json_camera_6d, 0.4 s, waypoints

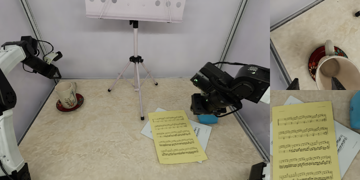R 239 69 588, -4 31 95, 100 1 4, 42. L -426 -81 838, 24 33 91, 87 35 -35, 42. Camera 666, -1 -77 -64
{"right": {"position": [0.239, 0.069, 0.588], "rotation": [-0.006, -0.952, 0.307, 0.999, 0.008, 0.044], "gripper": 0.042}, "left": {"position": [-0.426, -0.081, 0.838], "rotation": [0.434, -0.878, 0.200, 0.868, 0.349, -0.352], "gripper": 0.042}}

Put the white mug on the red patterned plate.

{"done": true}
